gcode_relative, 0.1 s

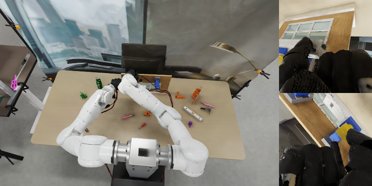R 524 86 275, 1 -25 -97, -100 -3 0, 26, tips -23 -134 204, -18 -164 197, -21 -125 110, -6 -125 109, 8 -117 98. L 523 143 212, 10 -73 -68, 98 19 -6, 19, tips -11 128 204, -2 155 195, -19 123 108, -9 124 93, 8 116 92. Camera -135 20 1262, 50 2 -86, 7 -100 2

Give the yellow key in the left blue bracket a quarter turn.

T1 G91 G1 X-0.5 Y-1.3 Z-3.2 A0.0 B0.0 C0.0 S25.0
T2 G91 G1 X0.0 Y0.0 Z0.0 A0.0 B0.0 C0.0 S0.0
